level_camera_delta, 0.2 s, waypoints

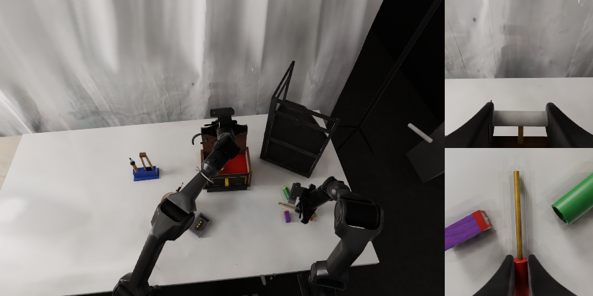R 290 1042 418, -30 95 6, 36 6 93, 13. L -6 809 674, -5 50 87, 100 -1 6, 46. Camera 1057, -1 82 57, 100 1 0

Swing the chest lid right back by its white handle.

R500500500500500500487 L500500500500500500495
